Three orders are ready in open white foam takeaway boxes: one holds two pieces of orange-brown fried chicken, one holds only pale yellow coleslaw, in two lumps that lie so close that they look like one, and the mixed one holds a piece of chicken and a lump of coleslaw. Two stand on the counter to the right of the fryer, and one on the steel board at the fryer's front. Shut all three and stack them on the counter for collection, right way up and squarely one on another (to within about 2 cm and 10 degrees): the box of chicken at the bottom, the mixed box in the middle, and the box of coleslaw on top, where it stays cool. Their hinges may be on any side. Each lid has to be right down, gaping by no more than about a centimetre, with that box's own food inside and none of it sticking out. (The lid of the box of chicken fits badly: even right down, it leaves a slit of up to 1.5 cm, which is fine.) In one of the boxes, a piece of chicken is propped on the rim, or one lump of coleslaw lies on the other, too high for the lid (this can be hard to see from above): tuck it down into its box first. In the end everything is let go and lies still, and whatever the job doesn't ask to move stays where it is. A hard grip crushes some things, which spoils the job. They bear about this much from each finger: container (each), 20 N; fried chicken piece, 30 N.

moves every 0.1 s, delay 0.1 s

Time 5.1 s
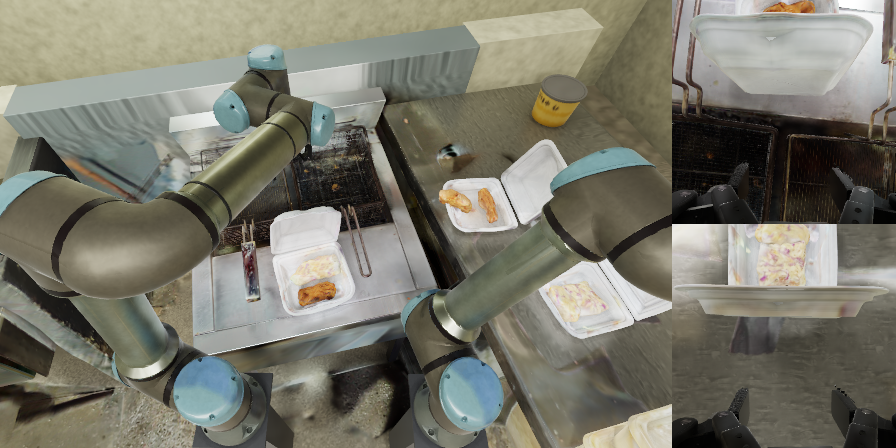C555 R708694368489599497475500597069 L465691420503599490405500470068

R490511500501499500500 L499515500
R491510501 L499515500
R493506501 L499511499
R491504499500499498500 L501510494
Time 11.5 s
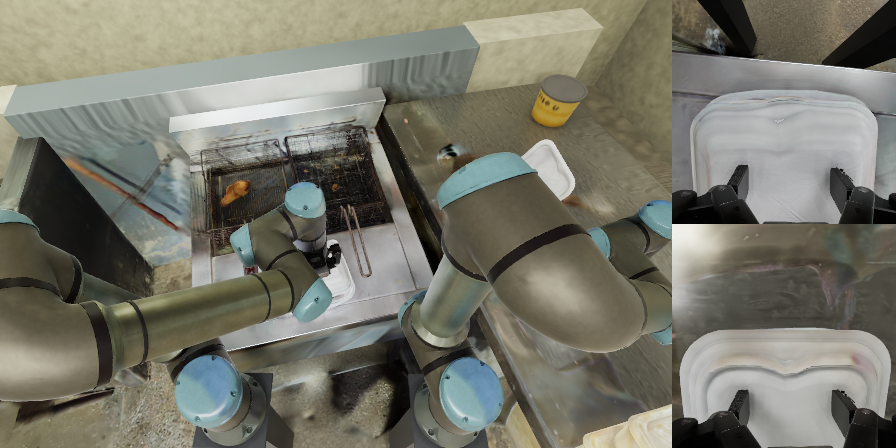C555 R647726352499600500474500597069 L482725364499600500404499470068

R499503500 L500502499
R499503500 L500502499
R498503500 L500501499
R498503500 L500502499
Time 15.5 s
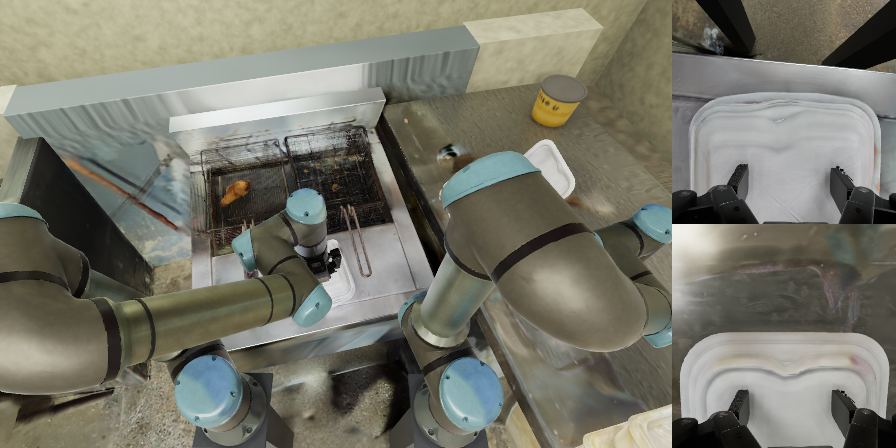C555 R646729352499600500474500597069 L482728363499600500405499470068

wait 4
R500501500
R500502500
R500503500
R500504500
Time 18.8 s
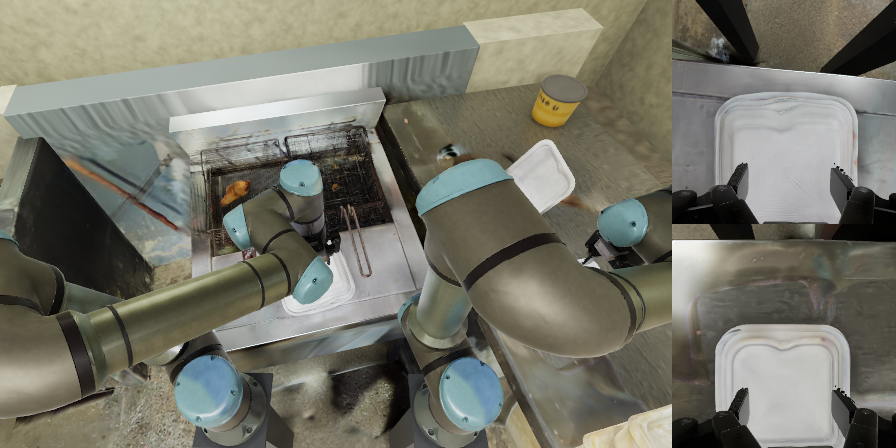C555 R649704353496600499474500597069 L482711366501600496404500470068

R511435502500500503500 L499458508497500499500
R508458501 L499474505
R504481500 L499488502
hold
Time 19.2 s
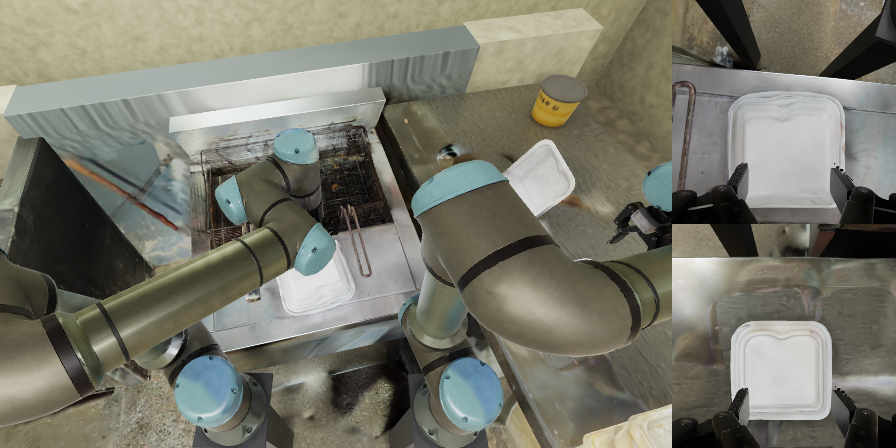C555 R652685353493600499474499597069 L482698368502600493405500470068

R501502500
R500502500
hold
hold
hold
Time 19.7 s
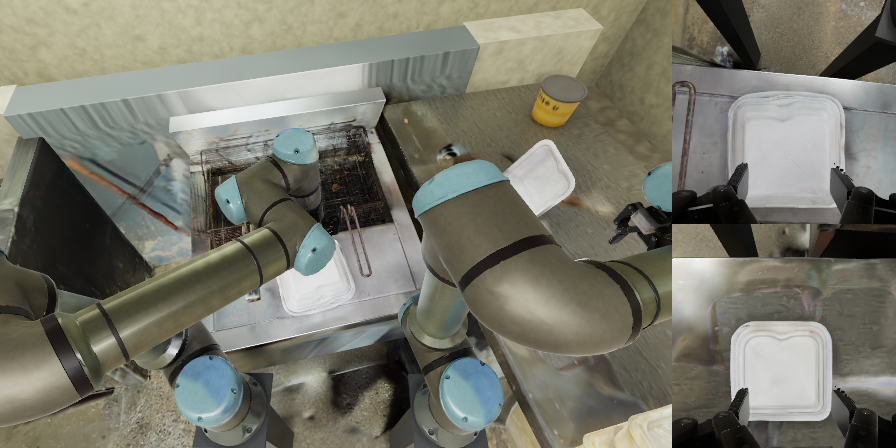C555 R652685353493600499474499597069 L482698368502600493404500470068

hold
R500501502
R499502509499502500500
R497504518499504499500
R495506529499506499500
R493508538499507498500
R489511546499508499500
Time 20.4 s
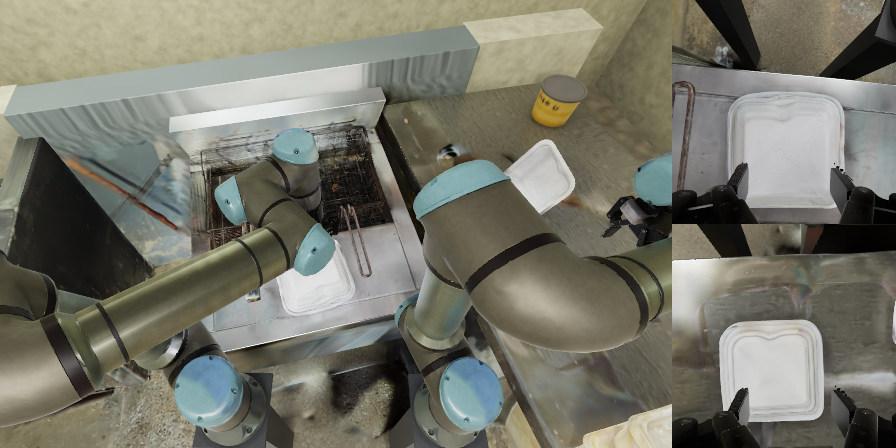C555 R650687360494600498479500598069 L482698368502600493404500470068

R485512553499510498500
R480515558499511498500
R474516563500512498500
R469518565500512498500
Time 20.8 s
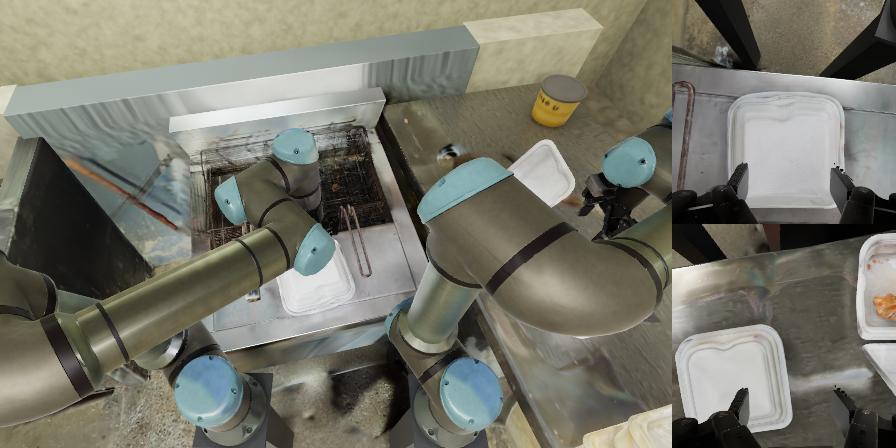C555 R644692379495600498491502600069 L482698368502600493404500470068

R463518566500513498500
R458519566500513498500
R454519563500513498500
R451520559500512498500
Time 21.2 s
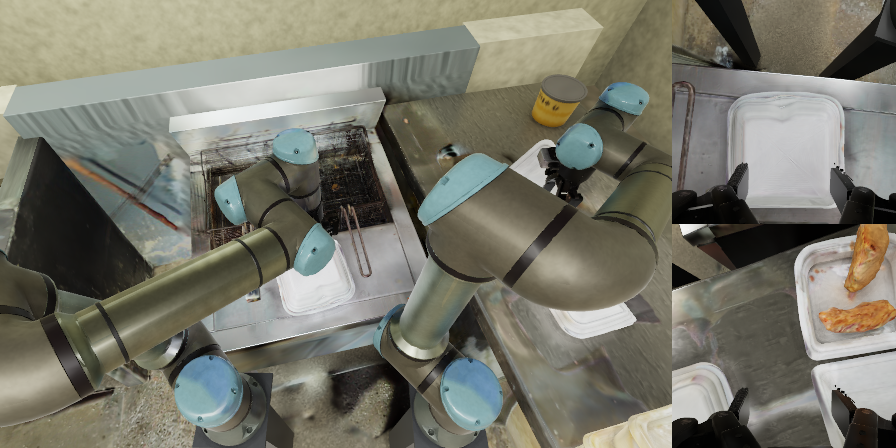C555 R629699402497600498507502600069 L482698368502600493404500470068

R449519555500511498500
R450518549501511499500
R453517543501510499500
R457515536501509499500
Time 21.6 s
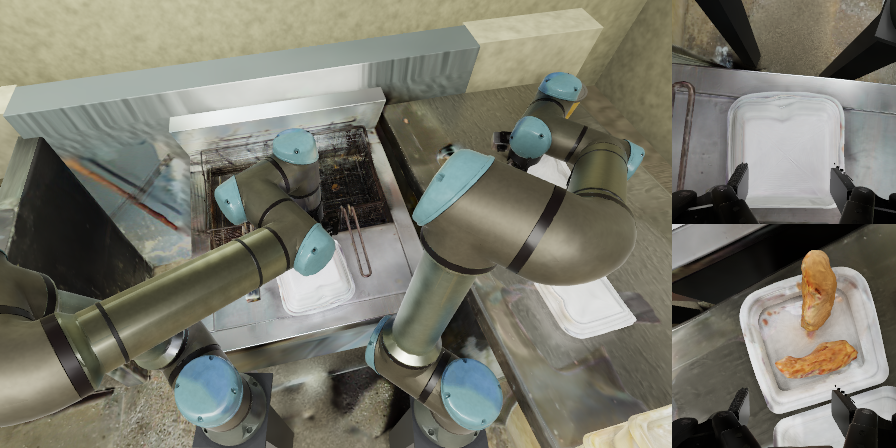C555 R611706420499600499522501598069 L482698368502600493404500470068

R463512528500507499500
R471509520500505499500
R482506512
R492502506
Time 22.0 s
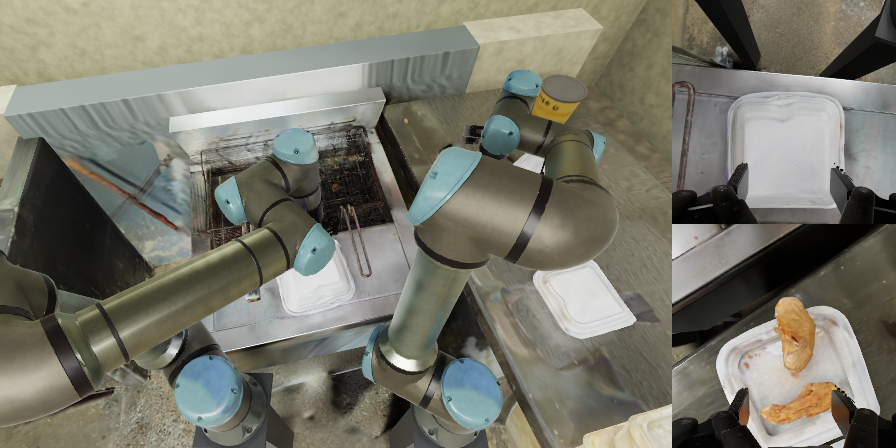C555 R597710429500600500530501595069 L482698368502600493404500470068

R499500502
hold
hold
hold
R497504503502497500519
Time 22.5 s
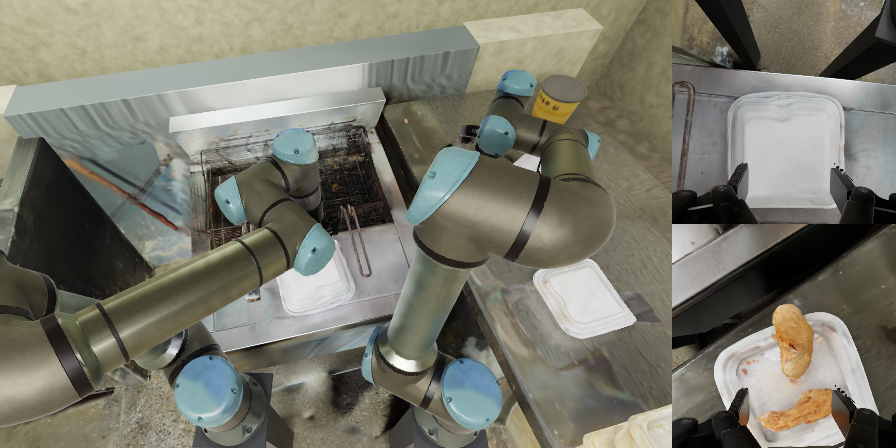C555 R596710430500600500530500595069 L482698368502600493404500470068

R495509505504494499519
R492514507505491499518
R492513507505491498500
R494508505503493499500
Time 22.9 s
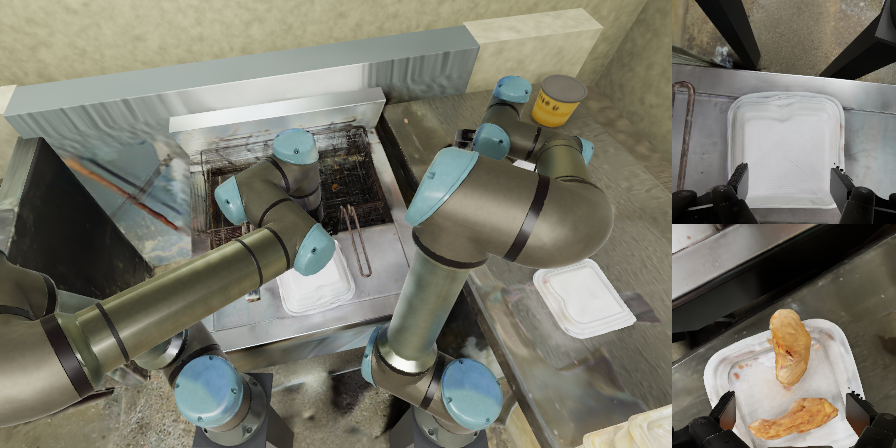C555 R595714432501600504523496597087 L482698368502600493404500470068

R494510504503493499500
R494511505504493500500
R492514506505491500500
R492513507505491500500
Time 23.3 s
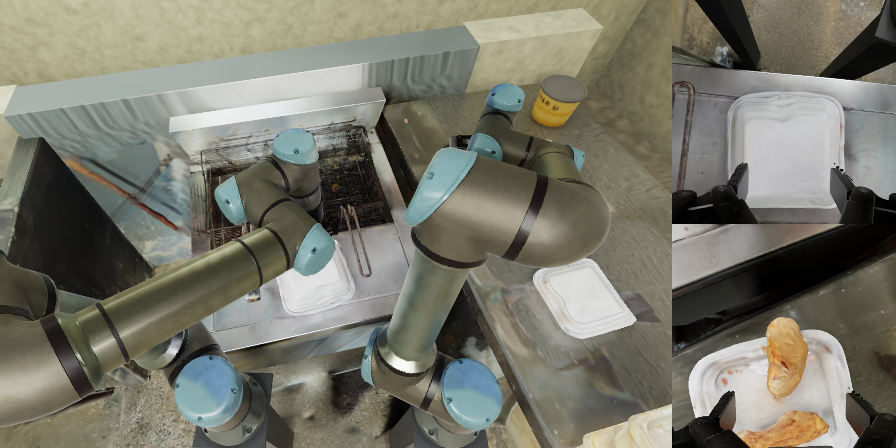C555 R593717434501600509514491599087 L482698368502600493404500470068

R494510504503493499500
R494511504504493499500
R494512504505492500500
R493515505506490500500
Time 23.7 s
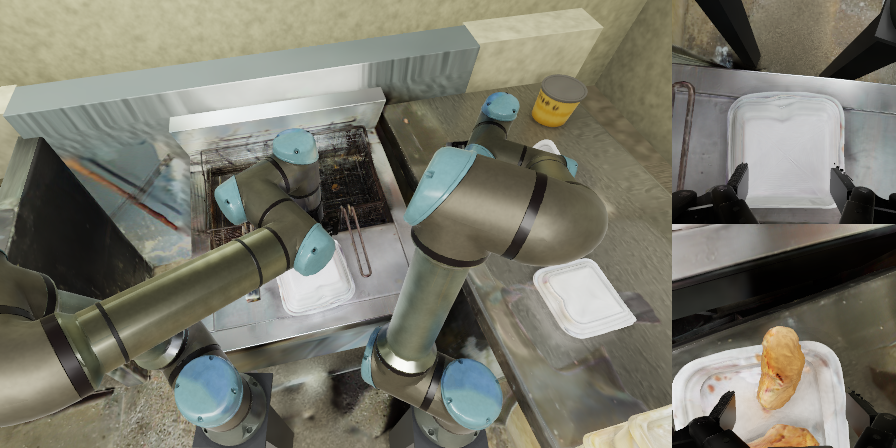C555 R590721436501599515504485599087 L482698368502600493404500470068

R494513505505491500500
R496515503505491500500
R497516502505490500500
R499517500506490501500
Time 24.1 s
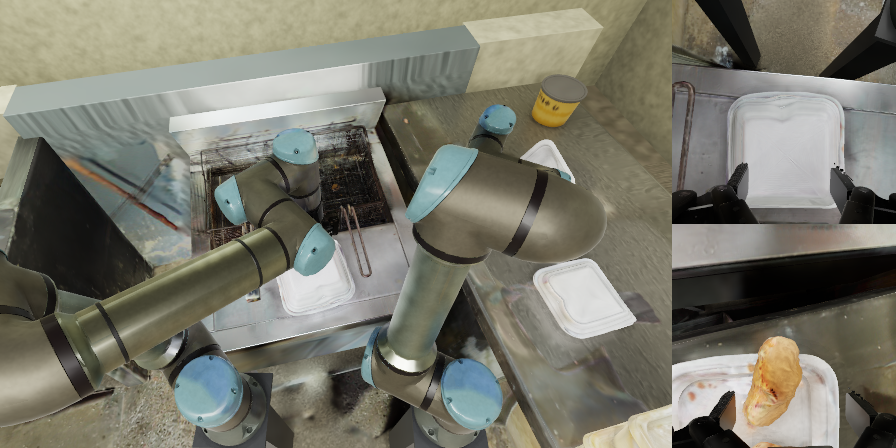C555 R588726437498598521493479597087 L482698368502600493404500470068

R499515501505491501500
R499515500505493501500
R499516500504493500500
R499517499504493500500
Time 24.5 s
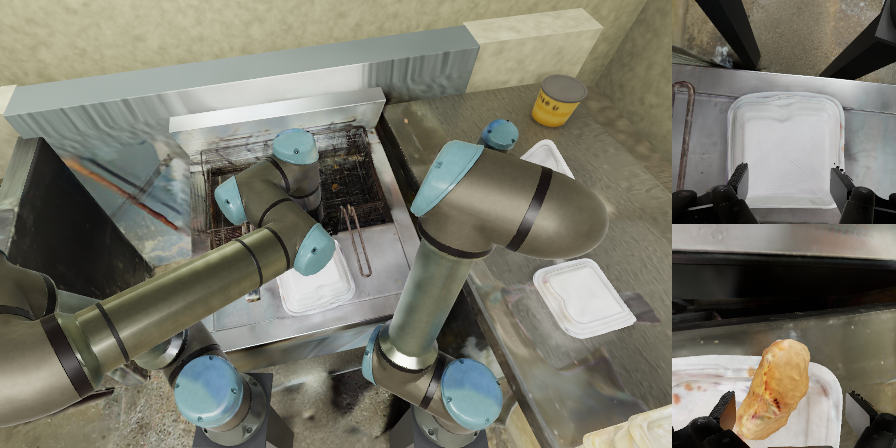C555 R588732437495596527482472594087 L482698368502600493404500470068

R500515500503494501500
R500514500501495501500
R500512500500495501500
R499508500500490500500
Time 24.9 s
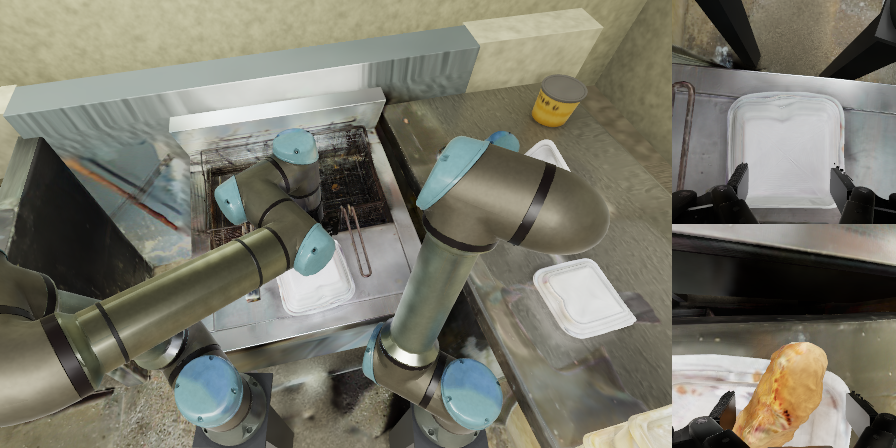C555 R588737437492595530476469592087 L482698368502600493404500470068

R500503500500486500500
R500501500500481500493
R500501499499479500493
R500500499500477499491
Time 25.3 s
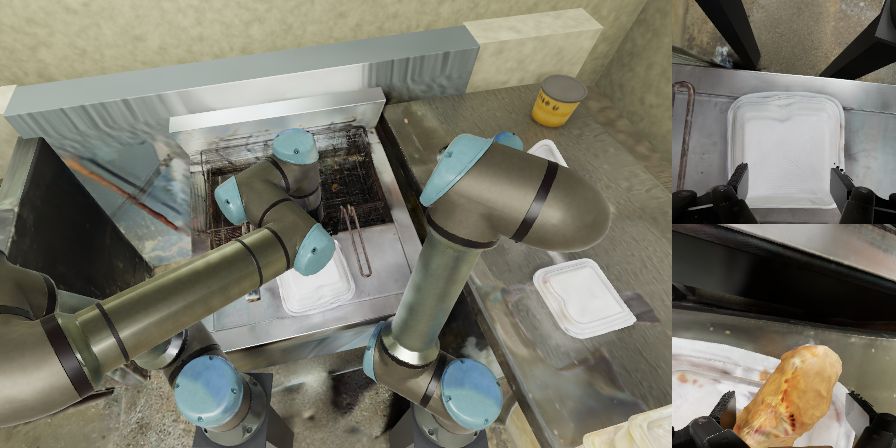C555 R588739437487595527459469586084 L482698368502600493404500470068

R501500499499477499500
R501500498500478500495
R501500498499478500500
R501500497500478500495
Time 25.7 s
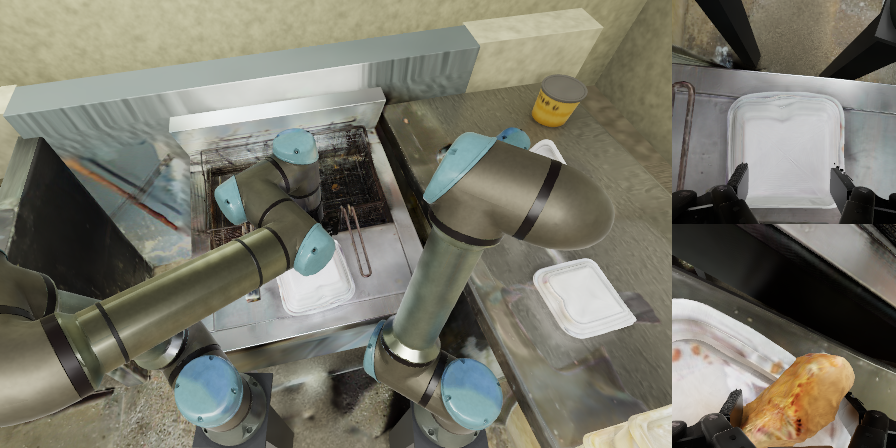C555 R588739437480596522437470571076 L482698368502600493404500470068

R502500498499478499500
R503500497499478499500
R503500497499479499500
R503500496500479499500
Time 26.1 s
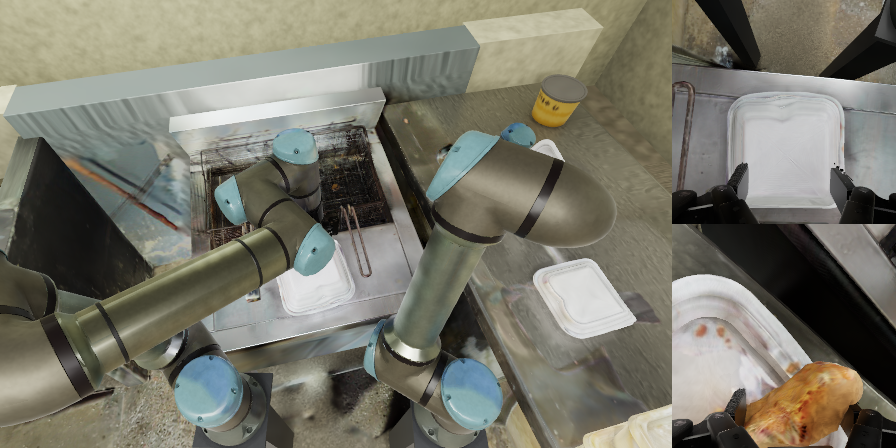C555 R589739436476596515419472552073 L482698368502600493404500470068

R503501495500479499500
R503500494499478499500
R504500494499479499500
R504500494499479498495
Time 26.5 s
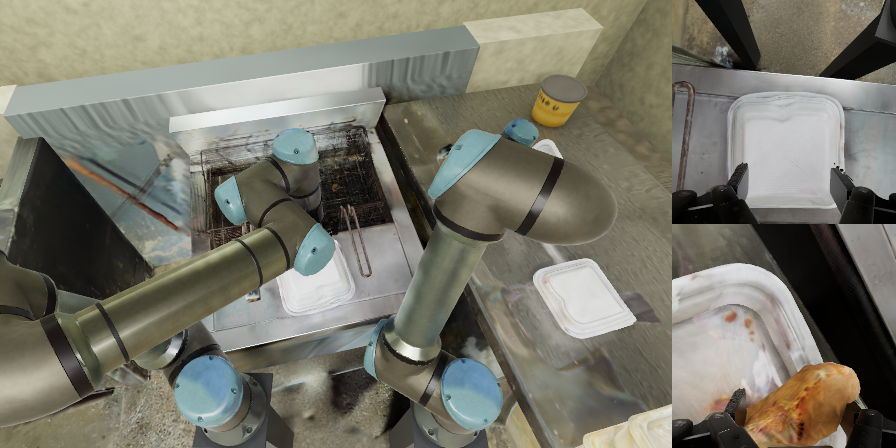C555 R590739434474596508408473529073 L482698368502600493404500470068

R504500494500479498495
R504500494500479498495
R505500494500480499500
R505500493500480499500
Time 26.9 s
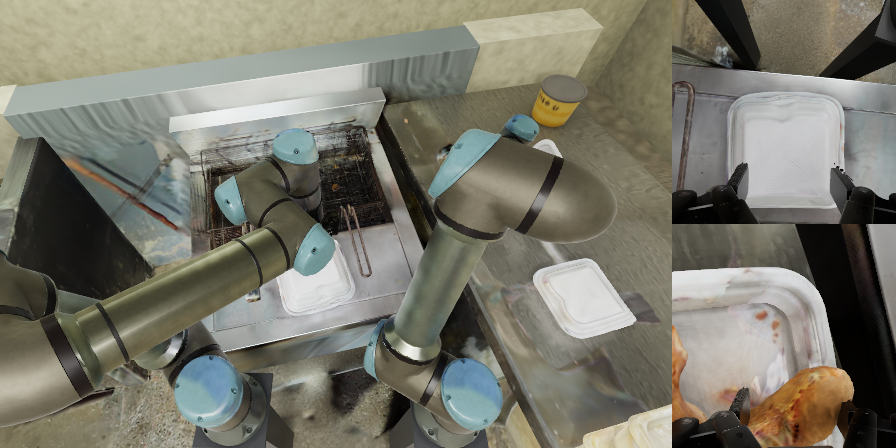C555 R591739432475597501403475504068 L482698368502600493404500470068

R505500492500479498500
R500500500500500500500
R500500500500500500500
R499500501500503501500
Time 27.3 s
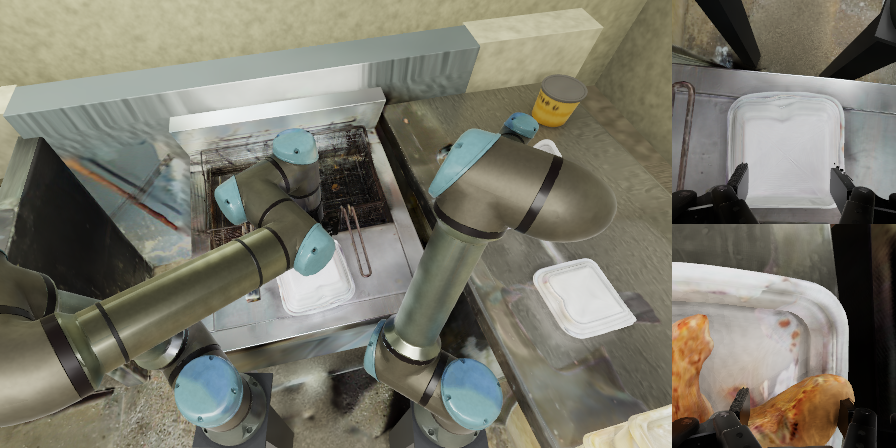C555 R593739430477597496404477486068 L482698368502600493404500470068

R501500497500494500500
hold
hold
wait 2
R500495504500503496513
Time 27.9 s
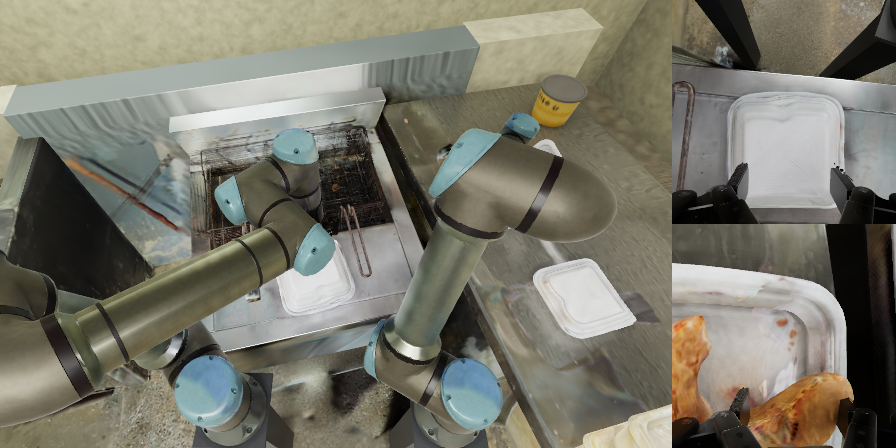C555 R593739430476597497404476488068 L482698368502600493404500470068

R499491508500506493513
R499486511500508490511
R498484511501508490500
R501487510501507491500
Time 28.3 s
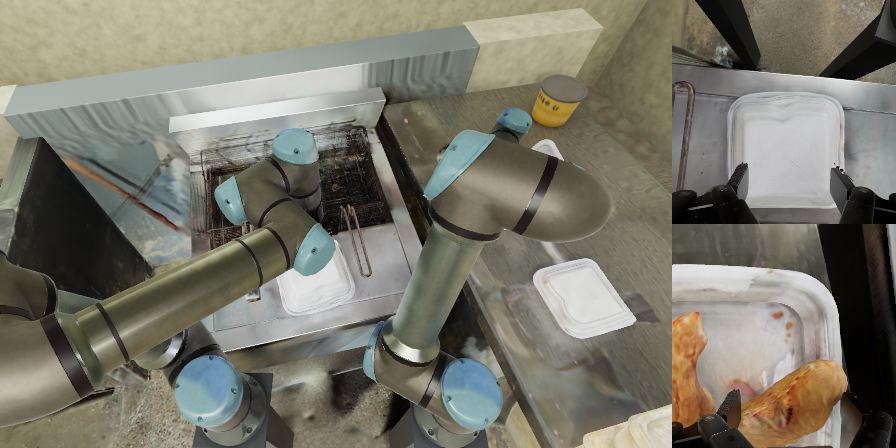C555 R592736433484599498401484495080 L482698368502600493404500470068

R502492508501507492500
R504496506500506494500
R503496506500505495500
R503497505500504495500
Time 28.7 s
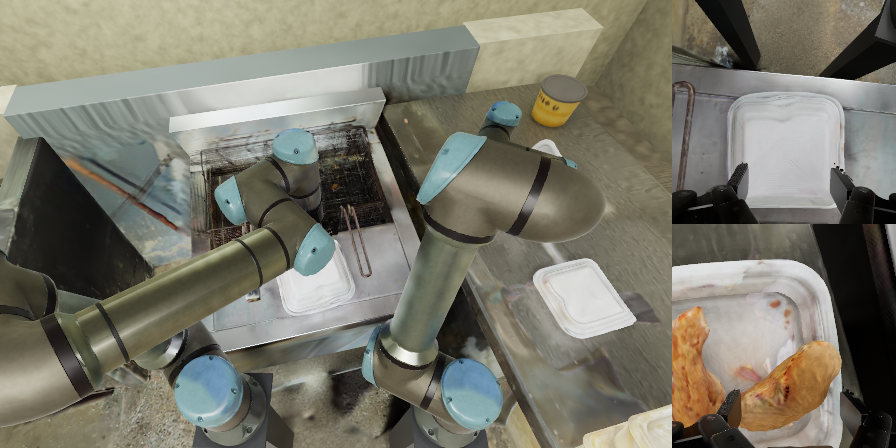C555 R593734436493600500400493504080 L482698368502600493404500470068

R502499504499504495500
R502499503499504496500
R502499503499504497500
R502499503500503497500
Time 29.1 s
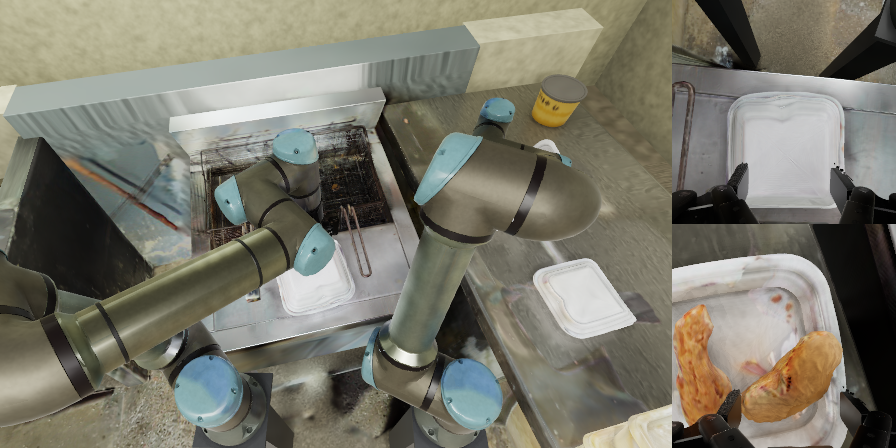C555 R594733437498600500400498509080 L482698368502600493404500470068

R501500503500503497500
R501500502500502497500
R501500502500502498500
R502499503500502498500
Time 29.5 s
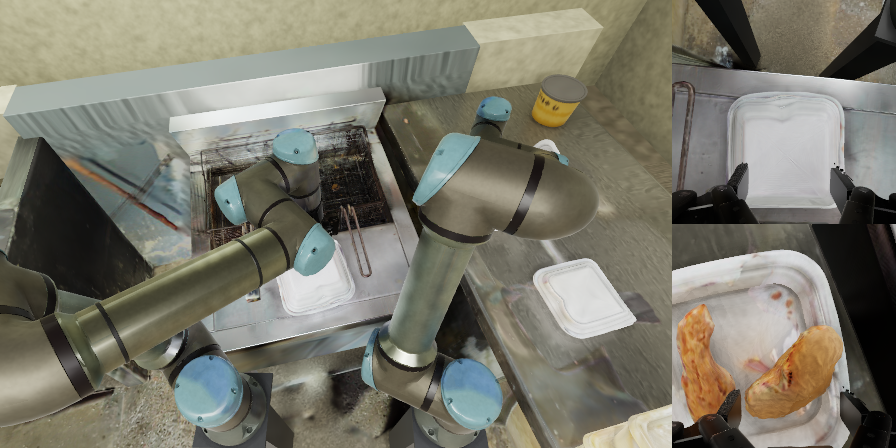C555 R594733438502600500401502512080 L482698368502600493404500470068

R502499503499502498500
R501499503499502497500
R501499502499502497500
R501499502500503497500
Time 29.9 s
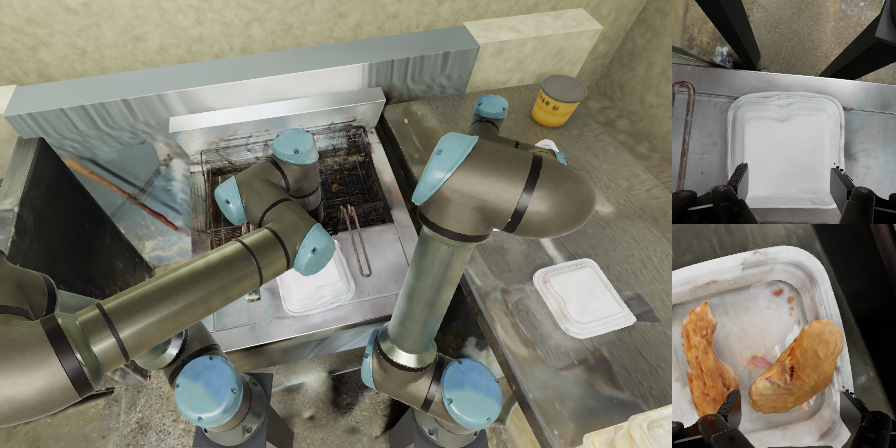C555 R595733439504600499401504515080 L482698368502600493404500470068

R502499502500503497500
R501500503500502497500
R501500503499502498500
R500500502
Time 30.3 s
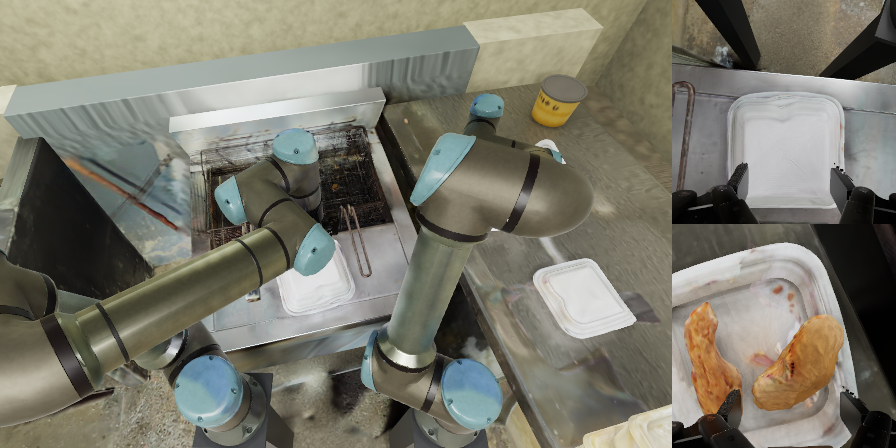C555 R595732440508600499402508518080 L482698368502600493404500470068

hold
hold
hold
R503503502499506496500
R507507505498512492500
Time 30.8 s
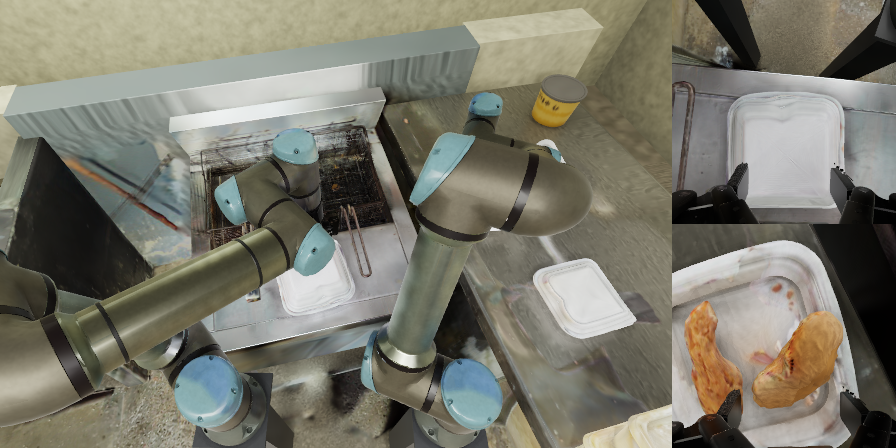C555 R596732440509600498402509520080 L482698368502600493404500470068

R509512505497516490500
R508514502497515491500
R506512500497512493500
R504508494498503495500
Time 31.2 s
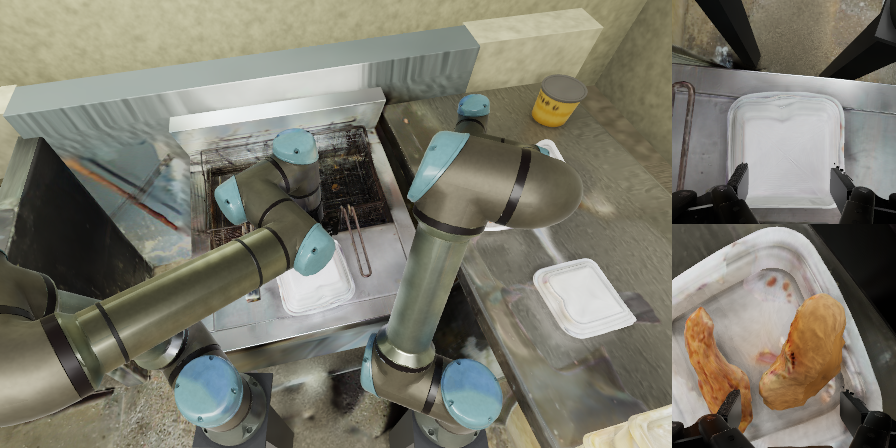C555 R598736441519598492409520536080 L482698368502600493404500470068

R503505489499495497500
R501504489499493499500
R502498490500492499500
R502497489500490500500
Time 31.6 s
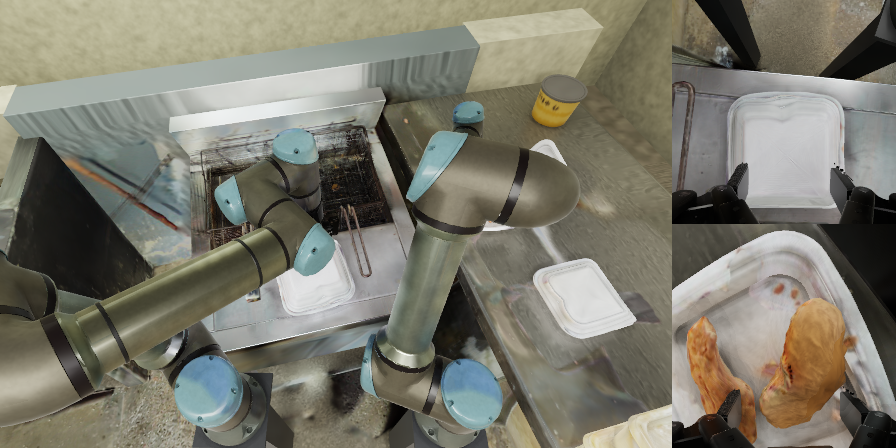C555 R599739438522597491409524533080 L482698368502600493404500470068

R503497484501487500500
R502497488501490500500
R502497488501491500500
R502496488501492499500
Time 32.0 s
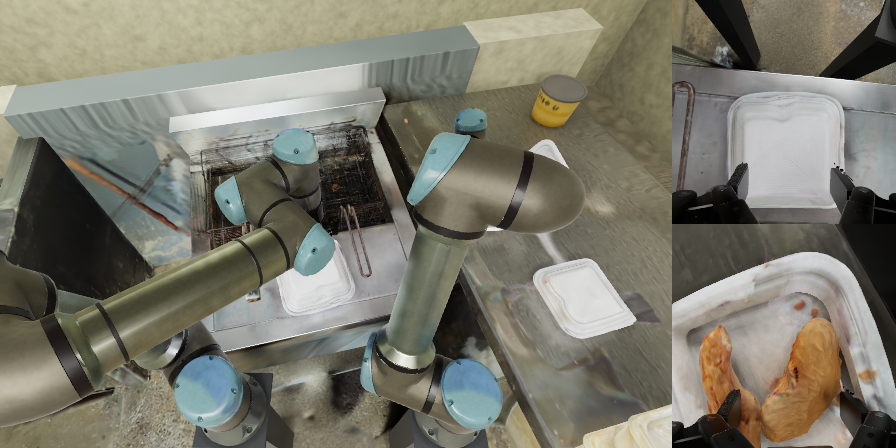C555 R600739433523597494405524520080 L482698368502600493404500470068

R503496484500490500500
R502496484500490500500
R503497487500492500500
R501475493502496503500
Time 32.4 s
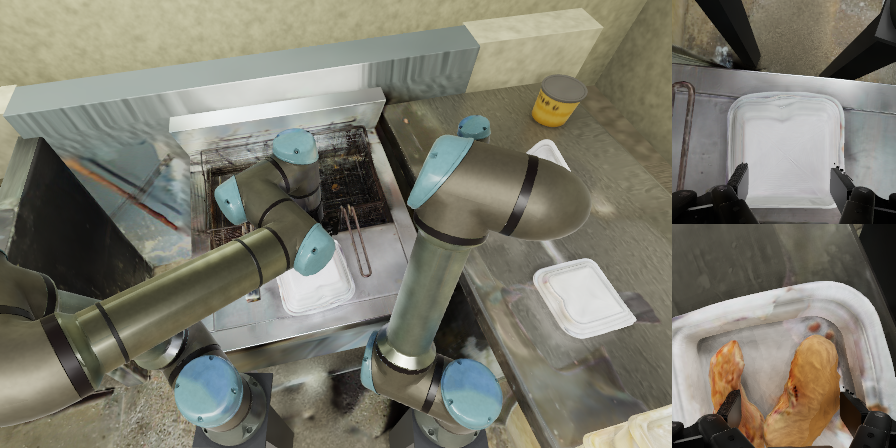C555 R601739428524597497403524509080 L482698368502600493404500470068

R501454498502499508500
R501435502503506511488
R502436505502513512488
R505436507503519511490
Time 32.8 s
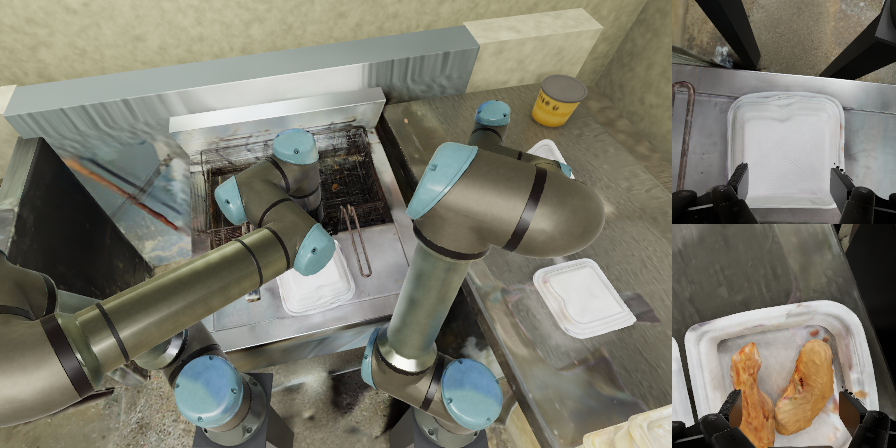C555 R601724427514599498402514511073 L482698368502600493404500470068

R508438508503519510500
R512439508504520507500
R513439508503521505500
R515439507502522503500
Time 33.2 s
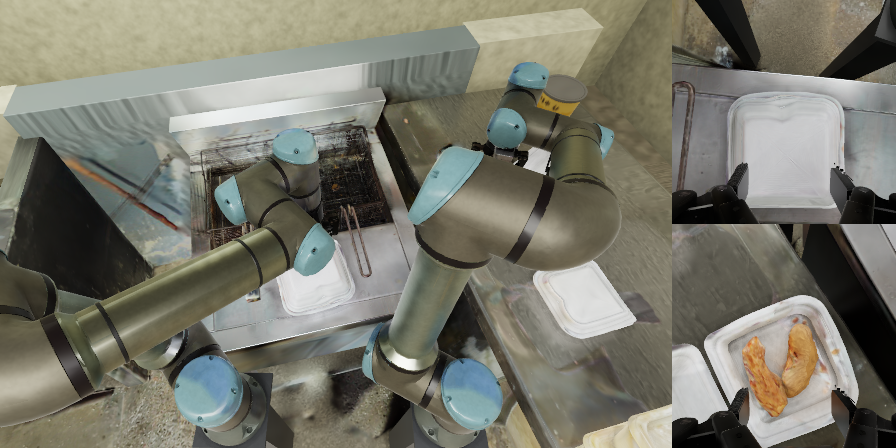C555 R604703430502600499406502534068 L482698368502600493404500470068

R516440507501522501500
R511461504501514500500
R505482502501507500500
hold
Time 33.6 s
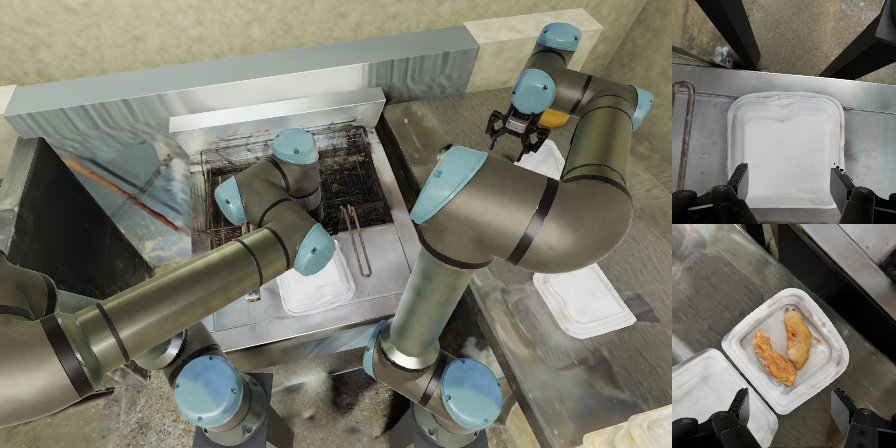C555 R609686432500600500416500555068 L482698368502600493404500470068

R500498500
R500498499
R500498499
R500498499
hold
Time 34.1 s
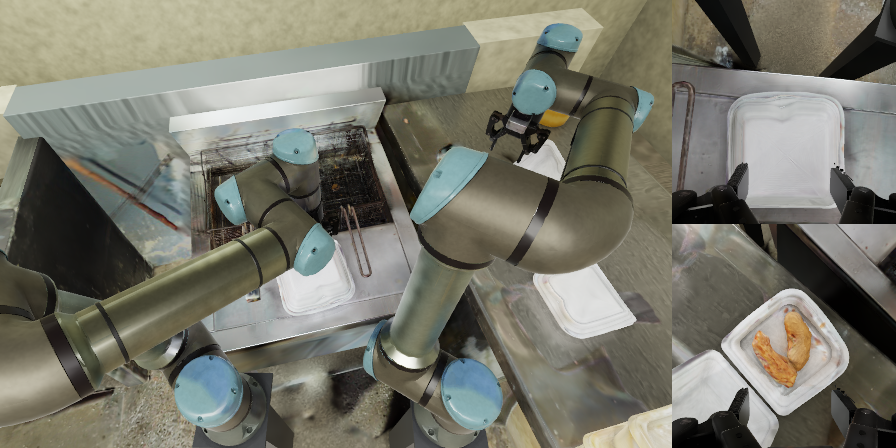C555 R609686432499600500417500555068 L482698368502600493404500470068

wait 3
R505499502500502500500
R521499505499510501500
R544498510499522502500
R566501511498533504500
R580502510498539504500
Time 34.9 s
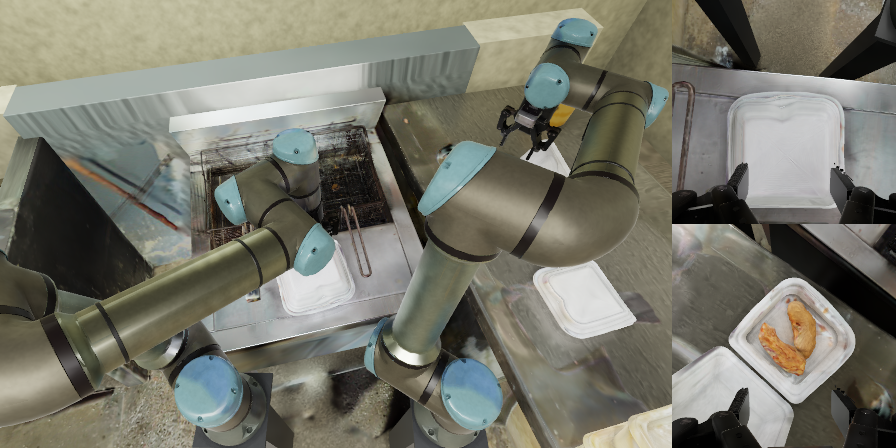C555 R618684434498600500427499568068 L482698368502600493404500470068

R587505505497542505500
R587508500497542505500
R579509495497538505500
R563509493498531504500
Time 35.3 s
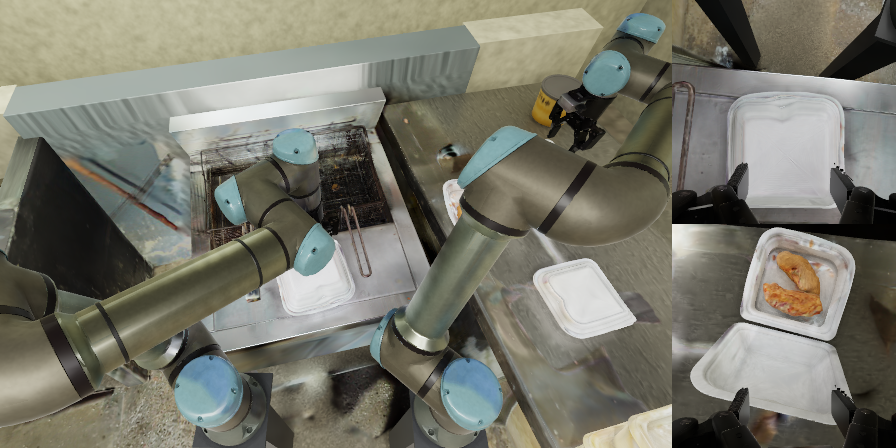C555 R648685437493600499470498595068 L482698368502600493404500470068

R541508494498520503500
R519506497499509501500
R505504499
R500503500
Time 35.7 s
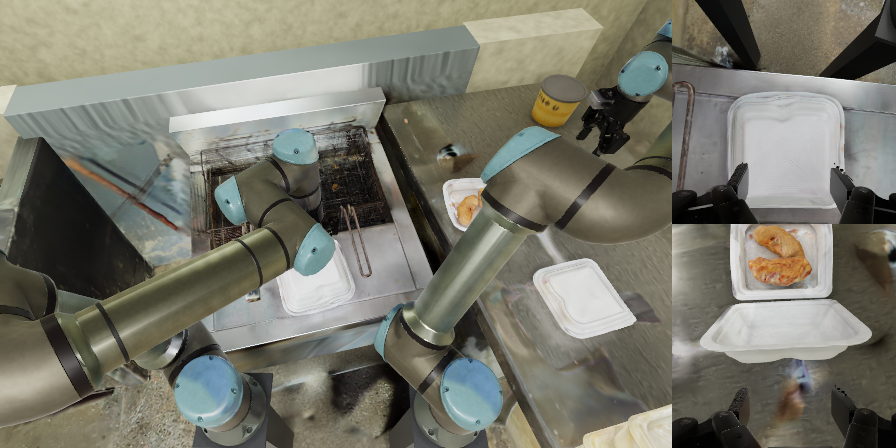C555 R662686436490599500493500600068 L482698368502600493404500470068

hold
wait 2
R499507500
R499513500
R498518500
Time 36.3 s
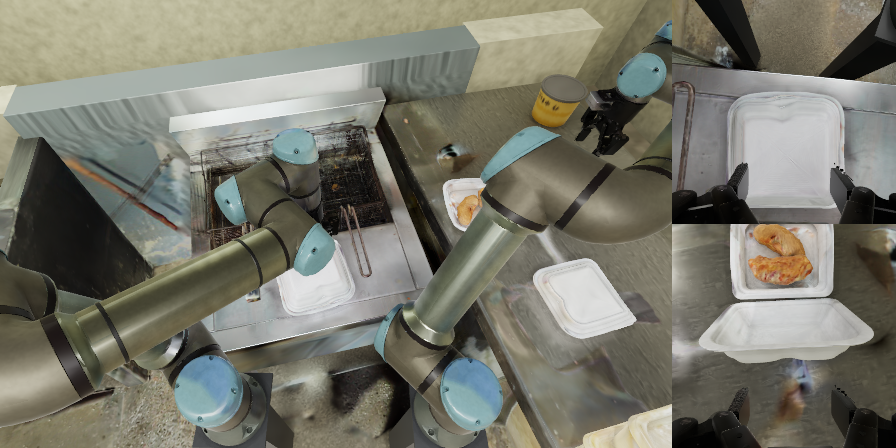C555 R662688436490599499493500600068 L482698368502600493404500470068

R499516500
R498516500
R499516500
R498517500
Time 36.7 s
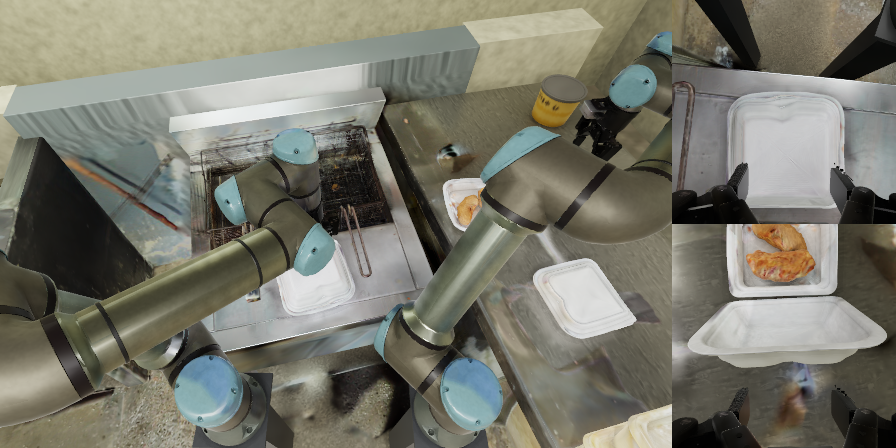C555 R662694436490599499493500600068 L482698368502600493404500470068

R499514500
R493512499
R489509499
R484509499500500499500
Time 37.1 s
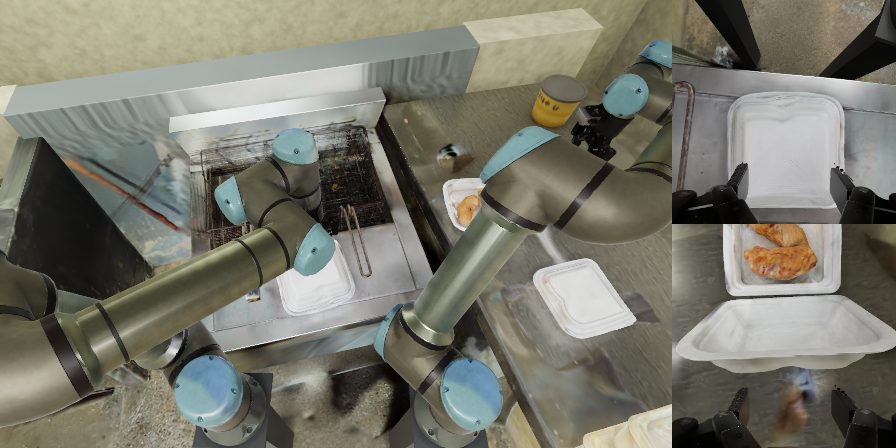C555 R660699435490599499493500600068 L482698368502600493404500470068

R485506500
R485506500500500498500
R485506500500500498500
R487505499
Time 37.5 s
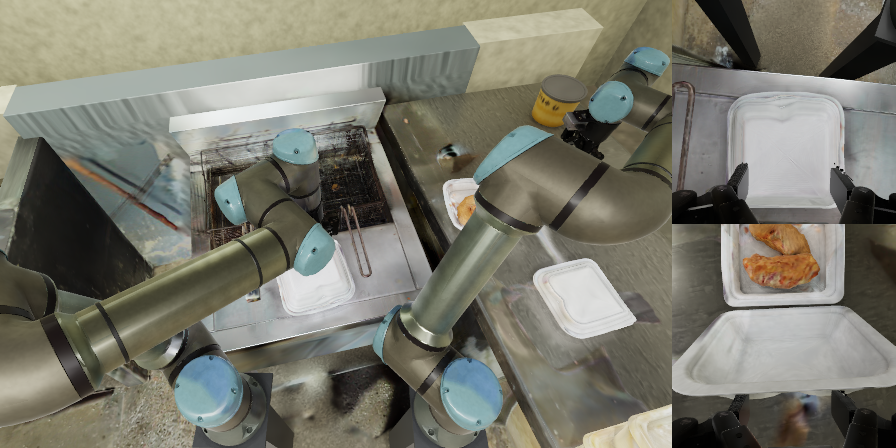C555 R655701435491600499493500600068 L482698368502600493404500470068

R486503499500500498500
R485500499
R483499500
R483499499500500499500
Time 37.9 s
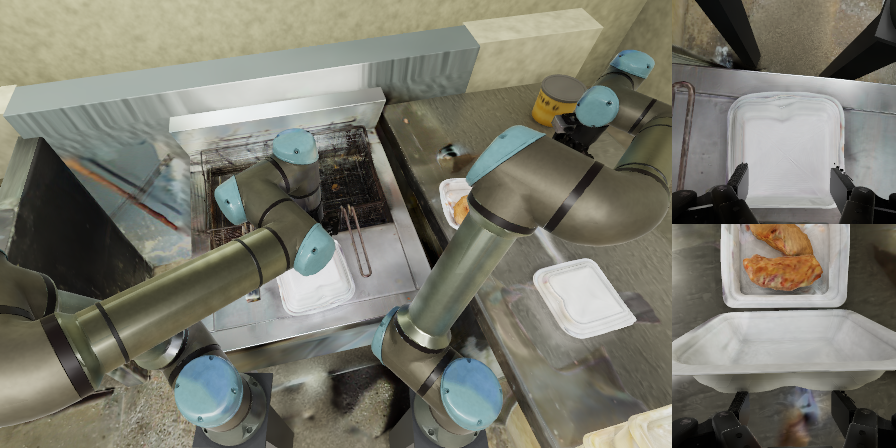C555 R650702435494600499492500600068 L482698368502600493404500470068

R483499500
R483498499500500498500
R484498500
R484498499500500498500
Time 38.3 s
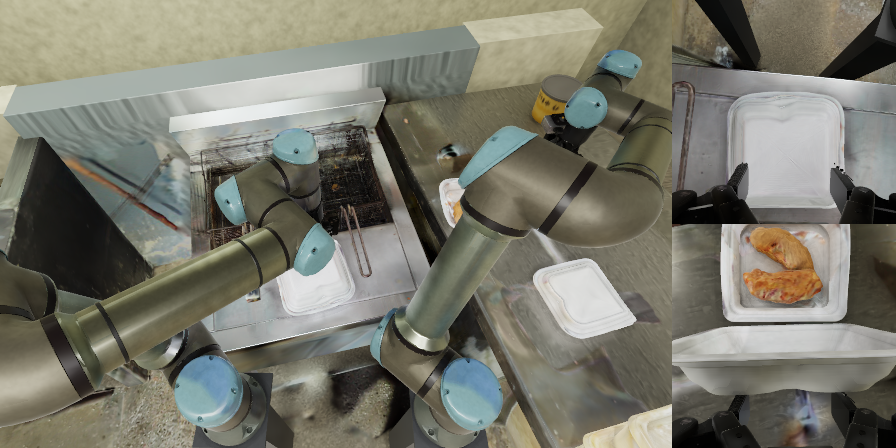C555 R644702434495600499492500600068 L482698368502600493404500470068

R484499500
R484500499500501498500
R484500499
R483500499500500498500
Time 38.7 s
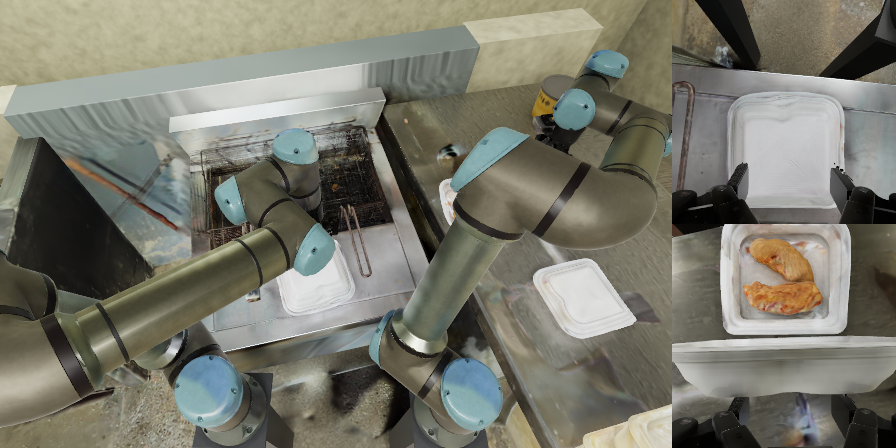C555 R638702434497600499493500600068 L482698368502600493404500470068

R483500500
R483501500501500498500
R483500499
R484500499
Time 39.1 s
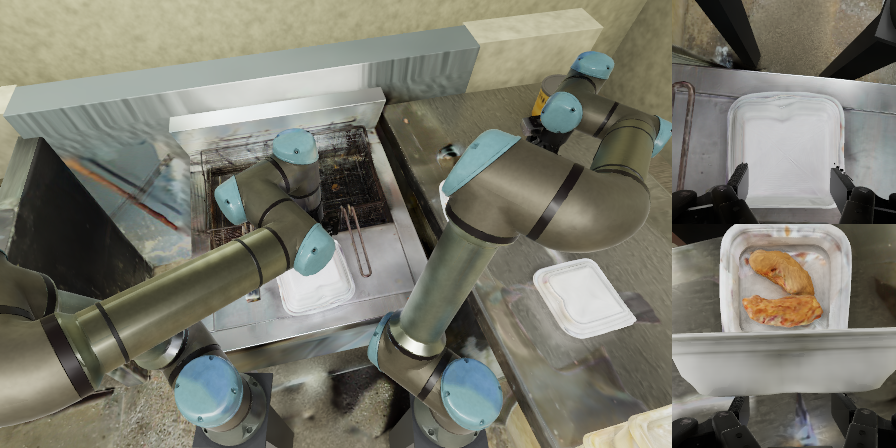C555 R632702434499600500493500600068 L482698368502600493404500470068

R484501499
R485503499
R484504499
R484504500
